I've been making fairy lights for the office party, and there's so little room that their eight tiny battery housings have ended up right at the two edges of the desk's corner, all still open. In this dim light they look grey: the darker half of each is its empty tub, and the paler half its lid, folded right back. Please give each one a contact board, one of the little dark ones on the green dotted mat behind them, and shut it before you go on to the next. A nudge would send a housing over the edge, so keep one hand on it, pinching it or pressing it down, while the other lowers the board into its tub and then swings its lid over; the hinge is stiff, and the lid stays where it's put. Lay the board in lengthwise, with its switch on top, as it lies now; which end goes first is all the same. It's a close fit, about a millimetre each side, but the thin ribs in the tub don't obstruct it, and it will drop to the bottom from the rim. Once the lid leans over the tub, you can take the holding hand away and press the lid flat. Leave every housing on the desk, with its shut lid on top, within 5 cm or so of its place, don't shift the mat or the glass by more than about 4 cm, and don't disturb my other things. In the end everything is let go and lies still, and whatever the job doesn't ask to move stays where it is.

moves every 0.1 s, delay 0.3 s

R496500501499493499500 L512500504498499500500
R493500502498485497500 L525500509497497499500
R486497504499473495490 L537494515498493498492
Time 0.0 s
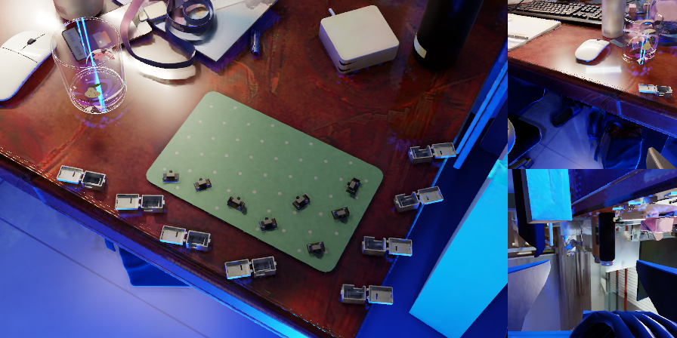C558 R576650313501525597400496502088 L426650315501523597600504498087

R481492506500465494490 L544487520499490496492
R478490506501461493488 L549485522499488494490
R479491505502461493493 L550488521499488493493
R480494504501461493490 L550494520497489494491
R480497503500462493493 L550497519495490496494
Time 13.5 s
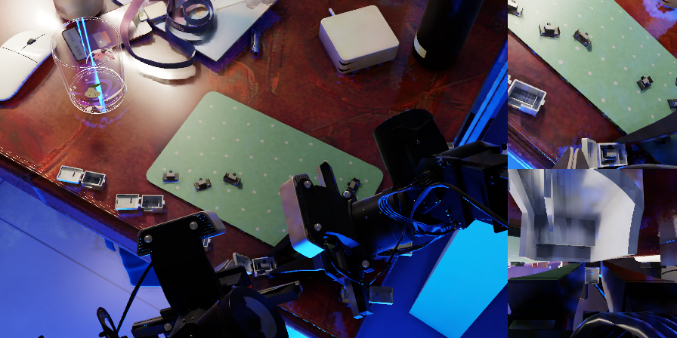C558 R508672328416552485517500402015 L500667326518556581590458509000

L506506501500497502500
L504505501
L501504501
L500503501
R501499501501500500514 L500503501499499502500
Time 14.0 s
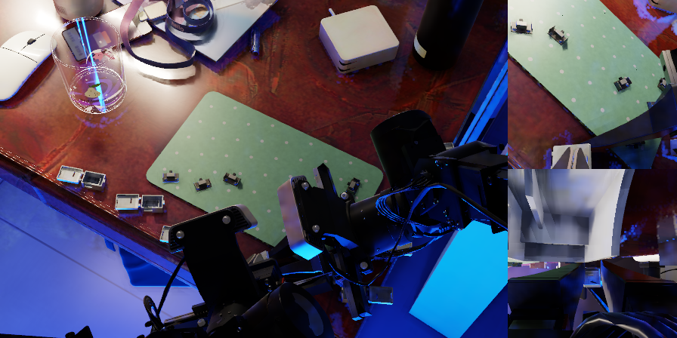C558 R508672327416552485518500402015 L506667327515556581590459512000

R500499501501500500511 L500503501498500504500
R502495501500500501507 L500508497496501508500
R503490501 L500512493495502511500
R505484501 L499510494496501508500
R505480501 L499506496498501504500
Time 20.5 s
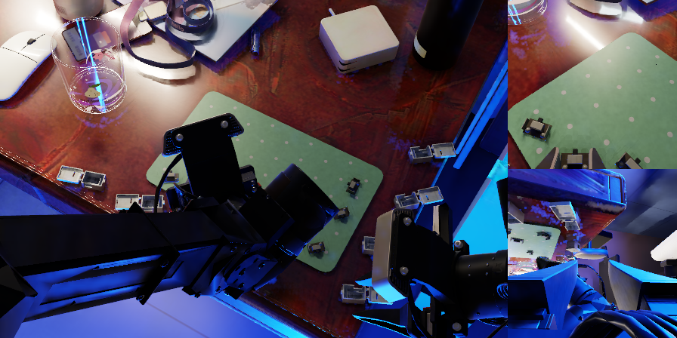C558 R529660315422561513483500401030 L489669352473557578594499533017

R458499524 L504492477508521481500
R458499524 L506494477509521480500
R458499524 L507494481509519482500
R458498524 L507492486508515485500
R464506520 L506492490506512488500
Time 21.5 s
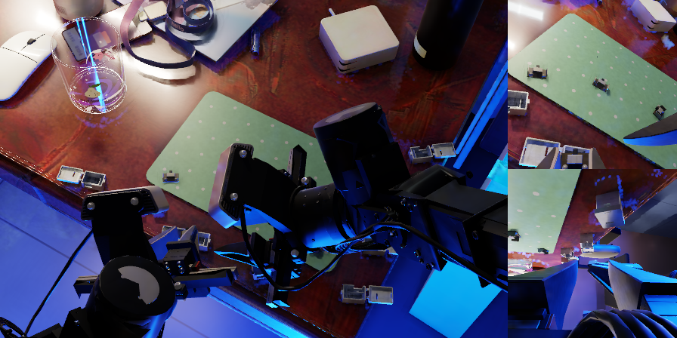C558 R495665333422562512484499401030 L487664334531544585591459488017

R496506503 L504500501
R497505502 L503499501
R498502501 L503498500
L503498500
L503498500
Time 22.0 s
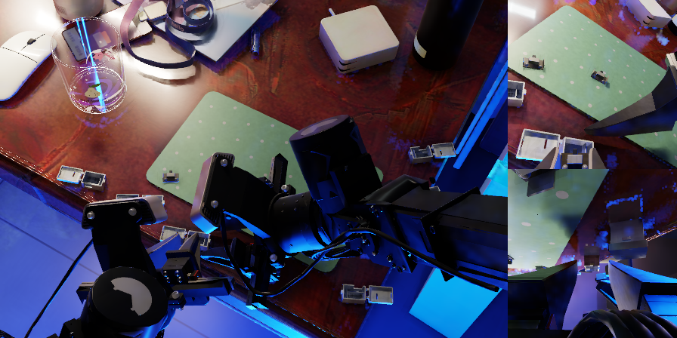C558 R491671335422562513483499401030 L487667333533542584589457486017

L503499500
L503499500
hold
hold
hold
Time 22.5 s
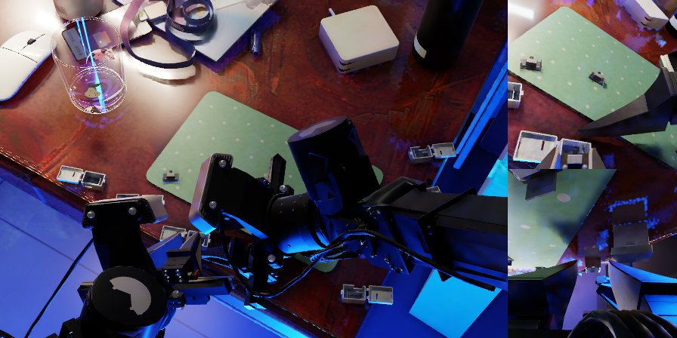C558 R491672335422562513483500401030 L487667333534541584589457485017

R500500500501500500478 L503499504
R500500500501500500478 L505498507501501500500
R500499500500500500490 L504500506
R500499500500500500494 L502502503
R501500500500500500494 L501503502
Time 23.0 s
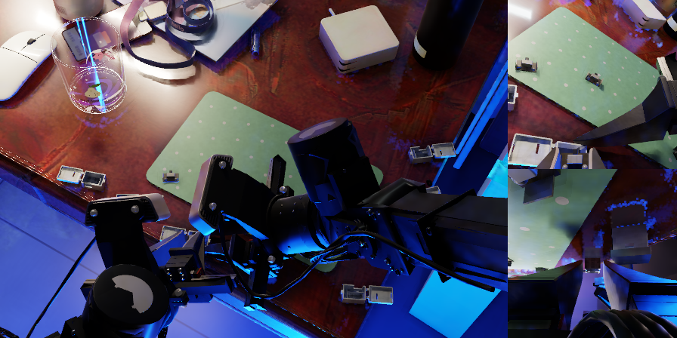C558 R491672335422562513483500401017 L488666334535541584588456485017

R501499500500500500494 L500504501
L500502500
hold
hold
hold
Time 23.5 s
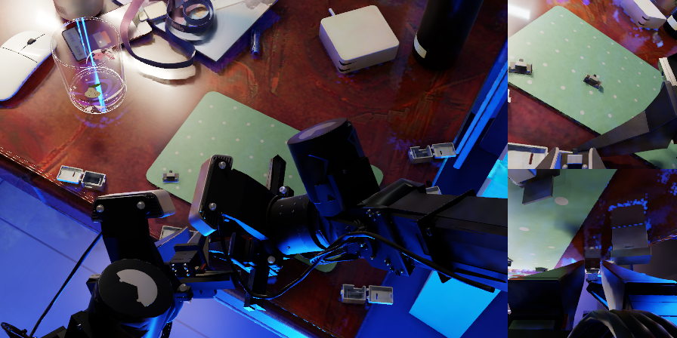C558 R491672335422562513483500401015 L489668335535541584588456484017

L500499500500500500514
L500498500500500500506
L496496500
L492495501
L479499501492506501484
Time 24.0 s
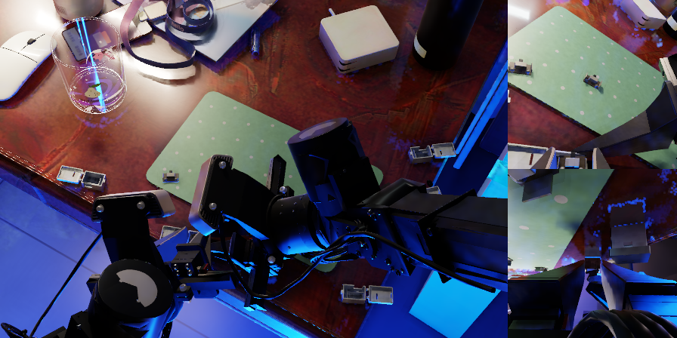C558 R491672335422562513483500401015 L489668335535541584588456484023

L469504501485513503485
L473508499485513503486
L483512494487512503493
L494508494492508502500
L500502497497504501500
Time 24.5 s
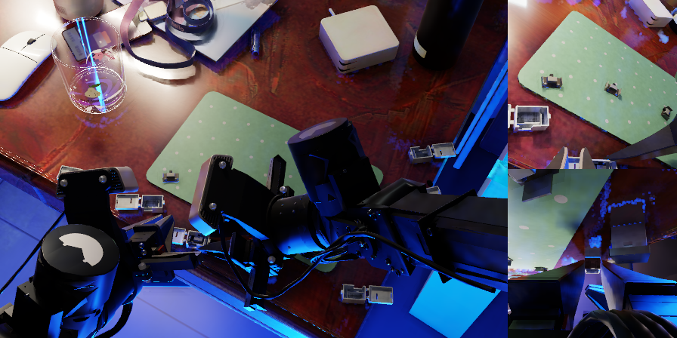C558 R491672335422562513483500401015 L480666338541548578587455482003

hold
hold
hold
hold
hold
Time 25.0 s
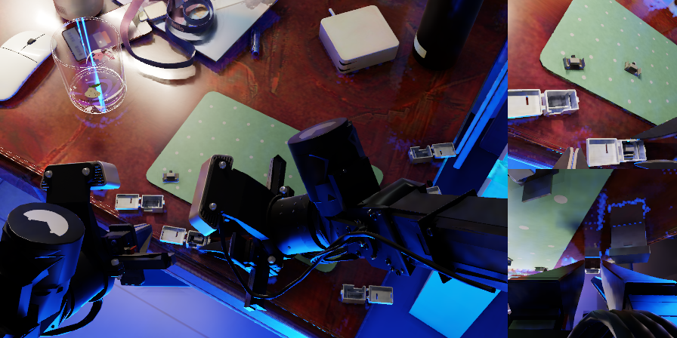C558 R491672335422562513483500401015 L476669336545556569587455480000

hold
hold
R500501500 L502506500
L502511501500501500500
L502511501
L502508500
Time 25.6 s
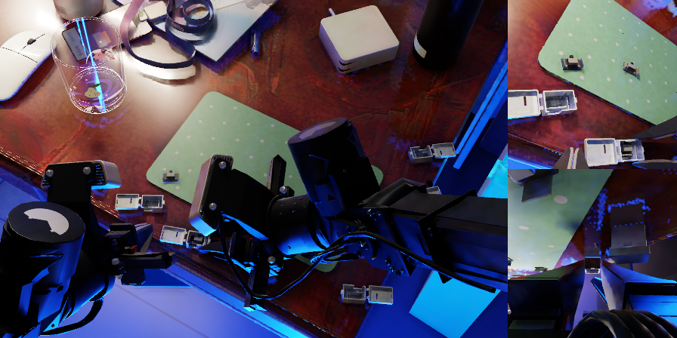C558 R491672335422562513483500401015 L477669336546556569587455479000

L508504499
L515502498
L511497500
L506493500
L506490499
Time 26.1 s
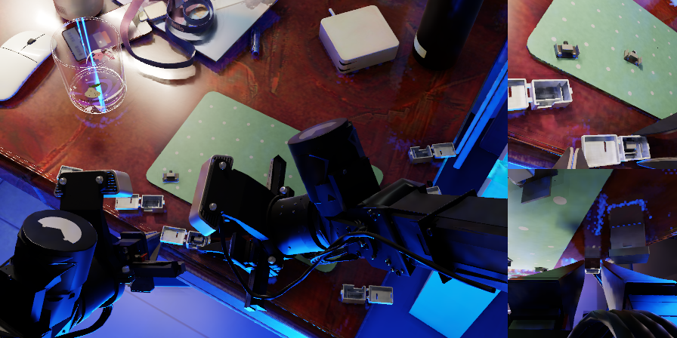C558 R491672335422562513483500401015 L479672336546557568587456478000

L506487499501500498500
L508486499501499499500
L509486500501498500500
L511490500501497501500
R500499501 L510495500501495502500
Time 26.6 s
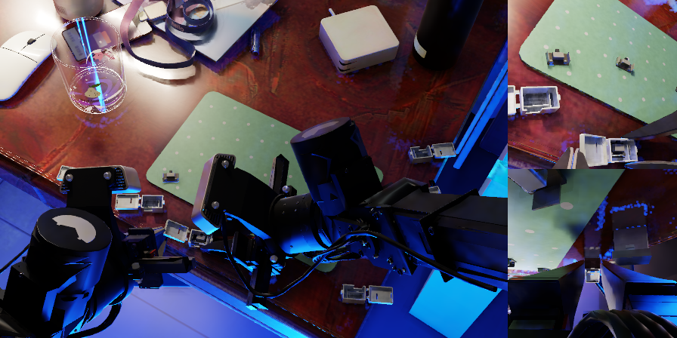C558 R491672335423562514482500402015 L481669336544556570588457480000

R502500502 L510500500500495502500
R502500502 L509504500500495502500
R502500501 L506507499499496501500
L503507500
L501505501
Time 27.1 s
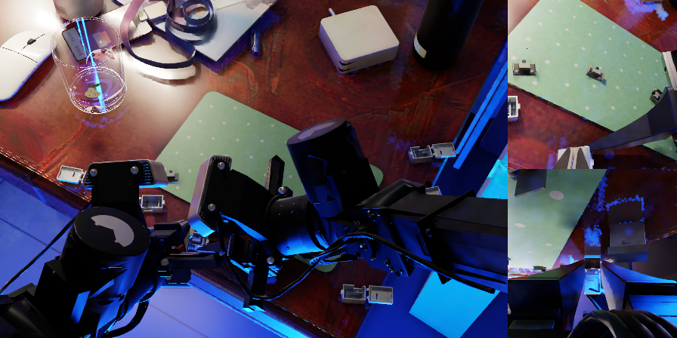C558 R490672335422561513484500401015 L487665336541555572589459481000

L500503501
R500500501500500500514 L500503502500499502500
R500500501501500500511 L500504502500500504500
R502495501500500500507 L499509498499500508500
R505491501 L497513494498500511500
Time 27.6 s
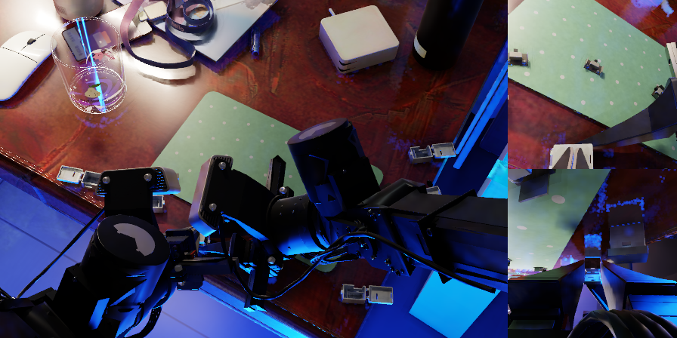C558 R491672335422562513483500401017 L489667335539557572590459483000

R507486500 L496511495498499508500
R507483498 L496507498499499504500
R504490497 L498498503501498501500
R501496498 L500489507503498498500
L497487499502498499500
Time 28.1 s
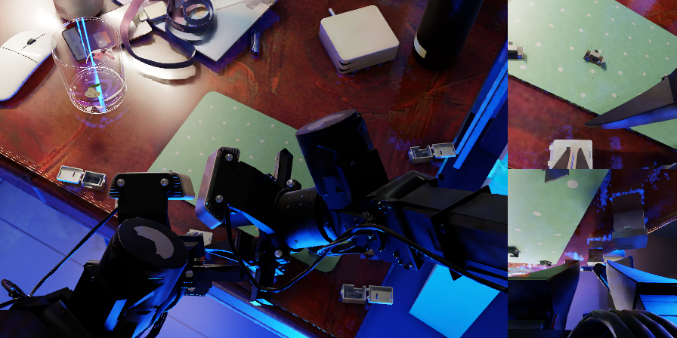C558 R493668335423562514483500402025 L490669334535560572593467482000

L493488491500499501500
L492495492
L494503496
L496504499
L497502500
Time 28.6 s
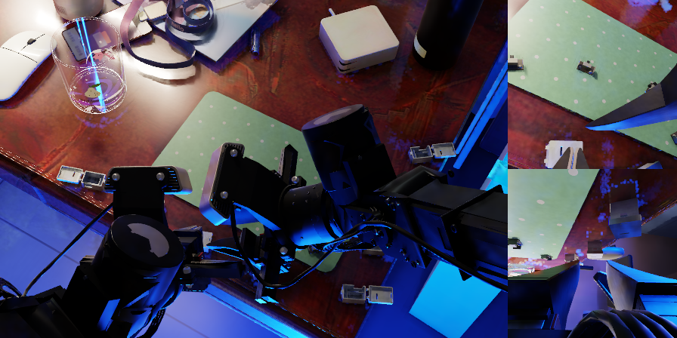C558 R493667335422562513483500402025 L490664333536558573592466481000

L496502500
L497502500
L498502500
hold
hold
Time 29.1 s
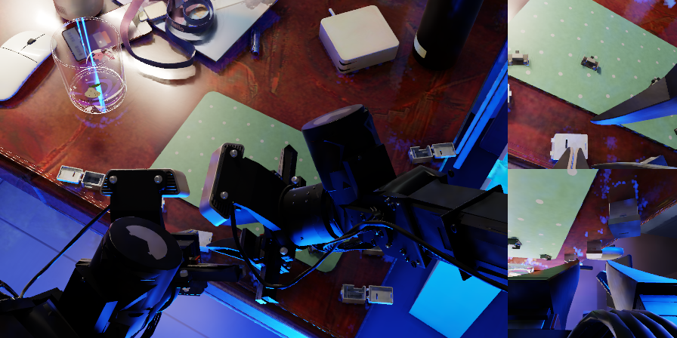C558 R493667335422562513483499401025 L489665333535559573593468482000

hold
R502494501
R503487502
R511486507500497501500 L504497510502503503514
R519489511500495501500 L509493521505506507508
R531497517500493501500 L516493533508512512518
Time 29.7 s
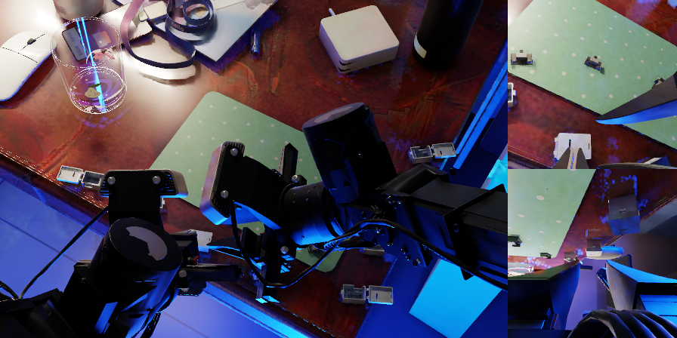C558 R494665335422562513483500401025 L488665333534560573593468483000

R537502519500490502500 L519496540509515516513
R535506516499490502500 L518498536508515515512
R528506510499491502500 L516497530507513513506
R517504504499492501500 L511503521505510510500
R511503502499494501500 L508508515504508508500
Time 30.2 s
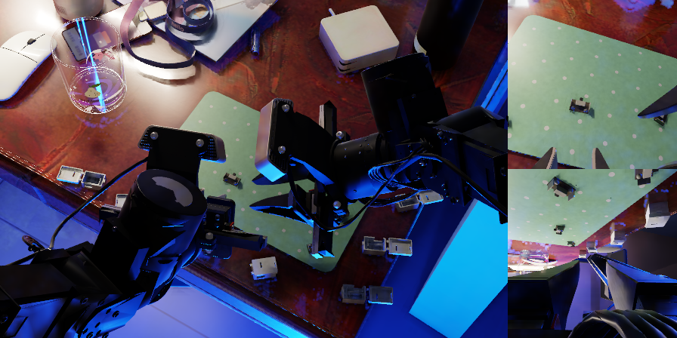C558 R506660344419558508491501400025 L494664346534558574594484469022

R505503499498497501500 L506510509503505504500
R501504497 L506507507503504502500
R500504498 L505504505502503500500
R500504498 L504502504
R500503498 L503499503
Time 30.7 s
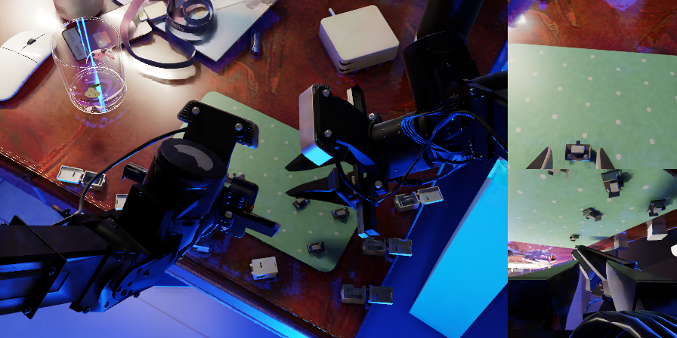C558 R513660347418557501499501400025 L498668354535559573591499458026

R499503498 L503497502
R499502498 L503497502
L502497502
L502497501
L503497501
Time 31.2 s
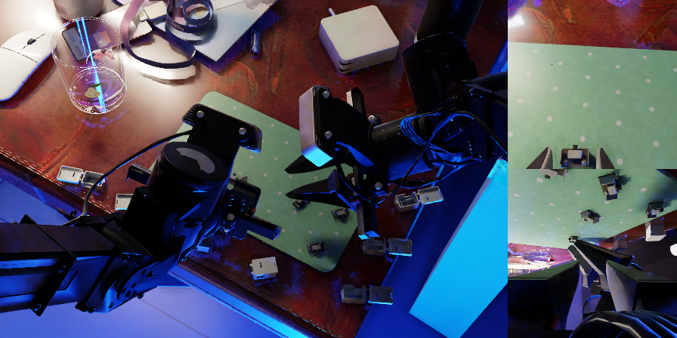C558 R513661347418557501500500400025 L499670354535558573590500456026

L502497501
L501498501
hold
hold
hold
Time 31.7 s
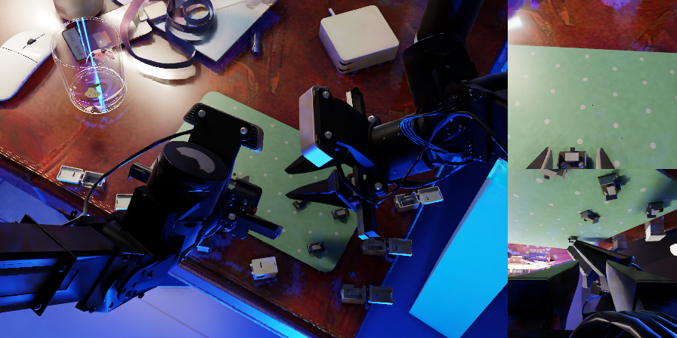C558 R513661347417557500500500400025 L499669354536558573590500456026

hold
L499504501
L498509502501499500500
L498509501500499501486
L498506499500499501486
L498502499500499501492
L498502500
L498503499
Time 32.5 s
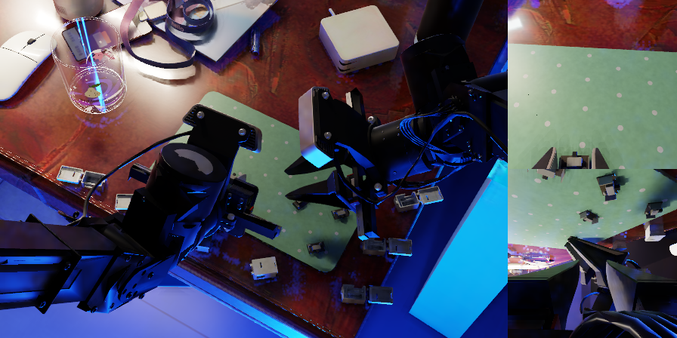C558 R513661347418557500500500400025 L499671355537557574590499456018

L498503499
L496496498499498500506
L495490497499497498500
R489500500 L486483493500493494500
R477500500 L478479490501488489500
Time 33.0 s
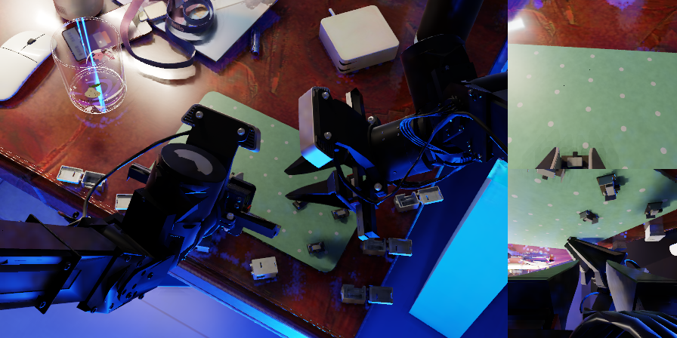C558 R513661347418557500500500400025 L498671356536557574590500457017

R461499500 L466483486502481482500
R454499503 L458487483502476477500
R450498505502502499500 L462492486502477478500
R451499505502502499500 L469493490503480480500
R460505506502503499500 L478494493502485485500
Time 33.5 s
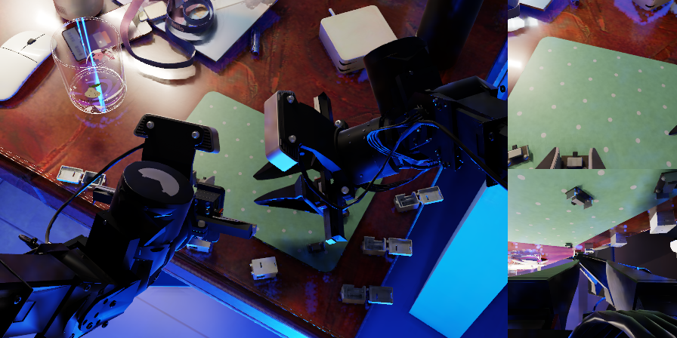C558 R502661345417556498502498400025 L488665349530552580595486472017

R468511506502503499500 L484495495502489489500
R477516507502503499500 L490501497501493492500
R483518508502503500500 L493508498501495495500
R489515508503502500500 L496508500501497497500
R493511507503502500500 L497506500
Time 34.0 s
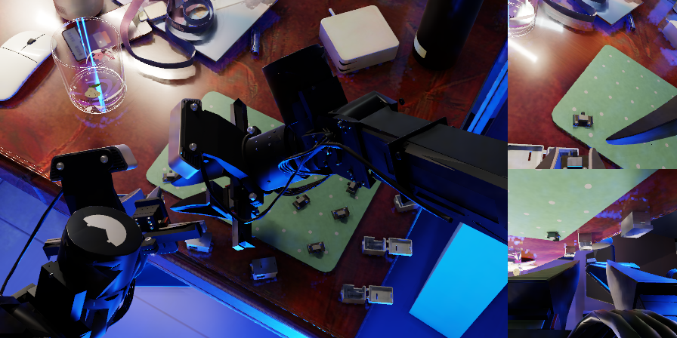C558 R482665344418556497502498400025 L476664345520544587593464496017

R497507507503502499500
R499508505
R500507503
R501507503
R501505503
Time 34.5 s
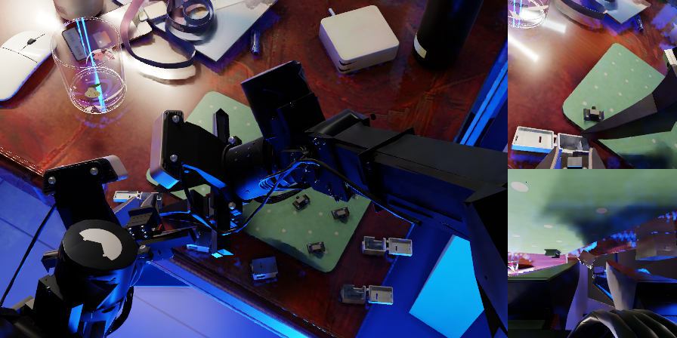C558 R477670346417555499502500400026 L475666344519543588592461499017

R501501504
R501500504
R501500504
R500500503
R500499502
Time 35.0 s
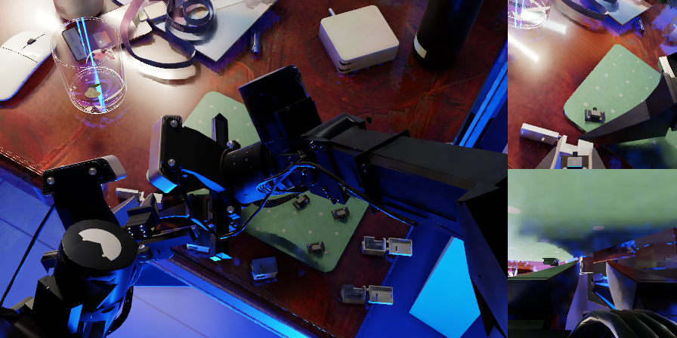C558 R477672345417556499501499400026 L475666344519543588592461499017

R500499502
hold
R500498501 L497496498
R500497501 L494492495
R502492501 L493491487
R504488501 L493493479
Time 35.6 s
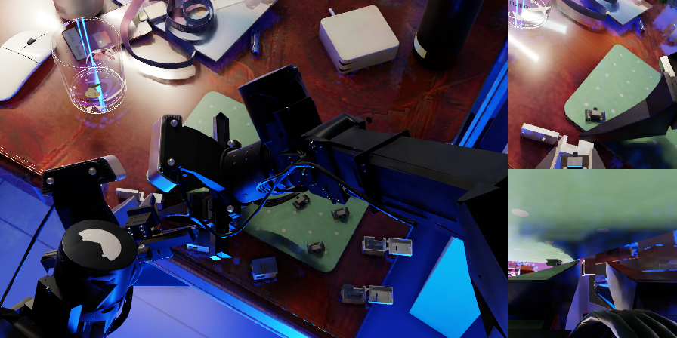C558 R478672346418557500500500400026 L474666344519543588592461499017

R506483500 L495497485
R507480500 L499499495
R505486500
R502493499
R501497498
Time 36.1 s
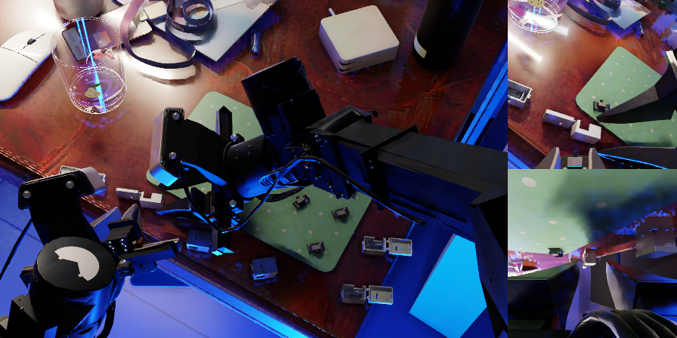C558 R479668346418558501499500400026 L471663339518542589592461500017

R500497498
R500497498
R500497498
R500497499
R500498499
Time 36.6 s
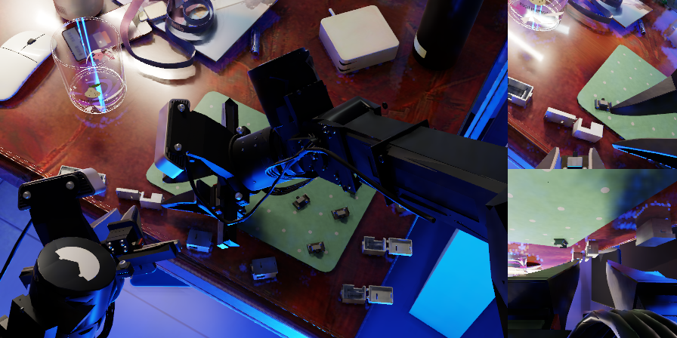C558 R480666347419558501499500400026 L471663339518543589592461500017

hold
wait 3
R494501499 L497498500
R488502499500501500500 L494496500
R484504501 L494497499
R483509504 L494500499
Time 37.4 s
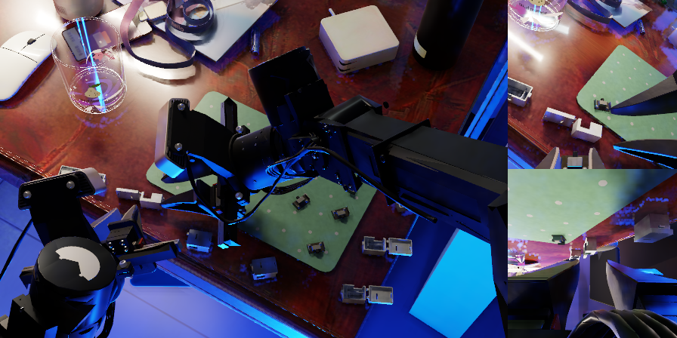C558 R480666346418557500500500400026 L471663339518543589592461500017

R489513505 L497501498
R492514504 L499502499
R495512503 L500502499
R497511502 L500502499
R498508502 L500503499
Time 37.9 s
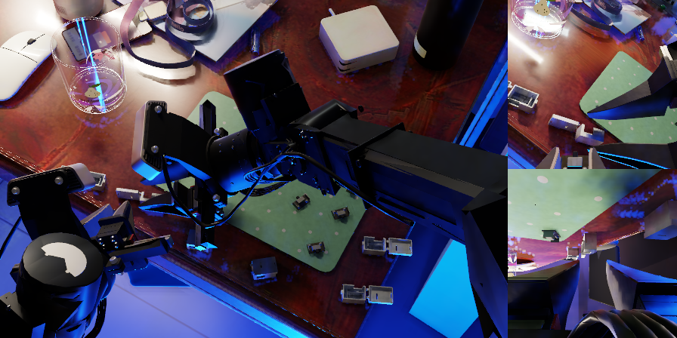C558 R474667346417556500501500400026 L469661339518542589592460500017

R499508501 L500502499
R499506499
R500505497
R499502497
R499499497
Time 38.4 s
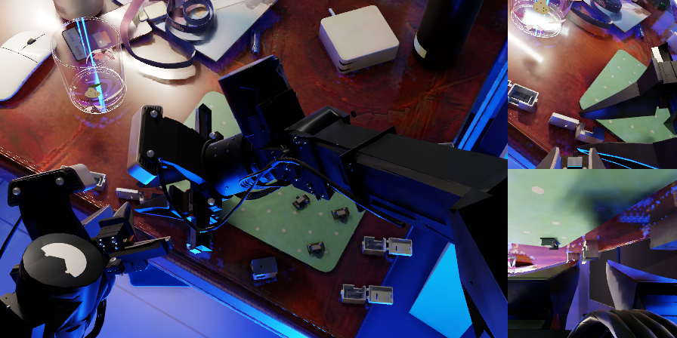C558 R473669346417556500500501400026 L469661339519542589592461499017

R499496497
R499497497
R499499497
R499500497
R498500496
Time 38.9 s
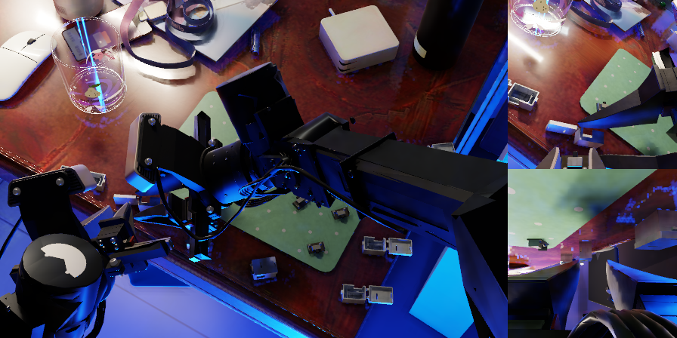C558 R473668344418557499500500400026 L469661339519543589592461499017

R498500496
R502497499
R506494502
R512495505
R517498506
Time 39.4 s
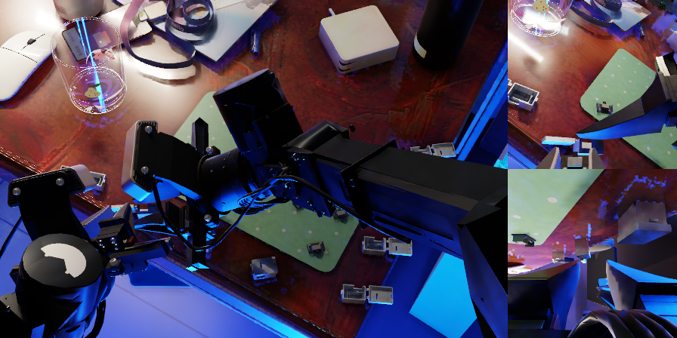C558 R472668341418557499501500400026 L469661339519543588592461499017

R516502505
R512503504
R505502501
R501501499
R500501499
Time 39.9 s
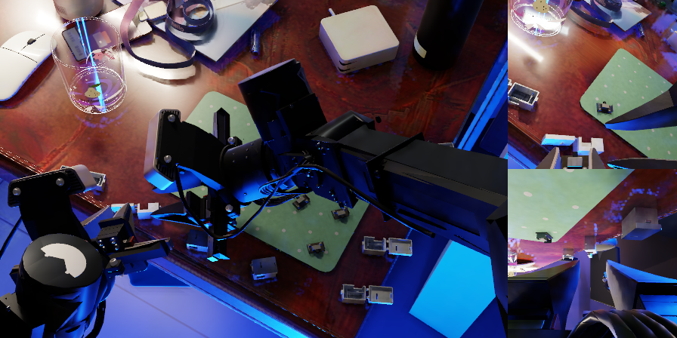C558 R478666343418557501499500400026 L469661339519543588592461499017

hold
R499500499500500496500 L491498498500501500500
R498499499500499492500 L483495497500503500500
R498498501501499485500 L469493495501506500500
R500500501501499480500 L461495492500508501500
R501506500500499476500 L462498491500509501500
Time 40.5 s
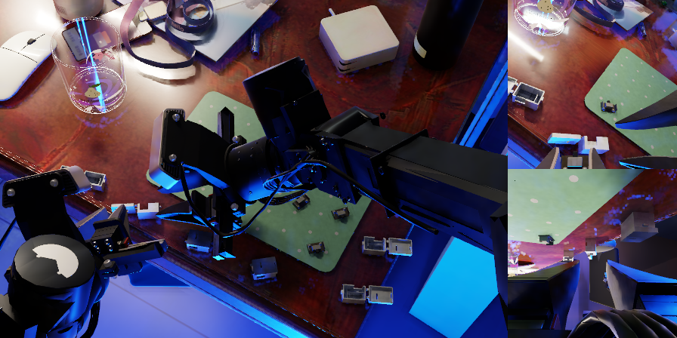C558 R479665343419559500500500400026 L467661338519543588592461499017

R501509499500499475500 L468499491500509501500
R502512498500499475500 L478500493500508501500
R503512498500499475500 L485499495500506501500
R505513498499500477500 L494500497499504500500
R507512498499500479500 L499501498
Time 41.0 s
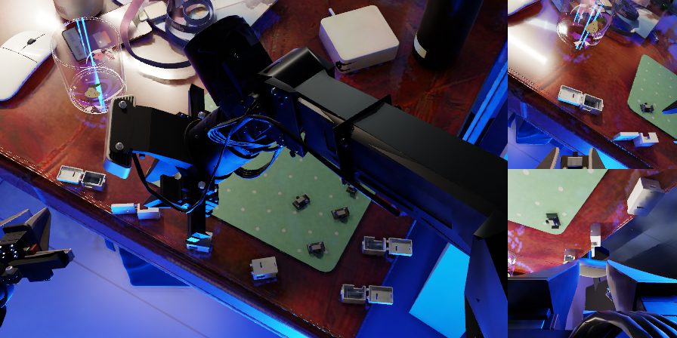C558 R476662344439580500503502400026 L448659336527542587591461491017

R507511498499500484500 L501501498
R507509498500500487500 L501499499
R505507499500500492500
R504506500500500495500
R504505501500500497500
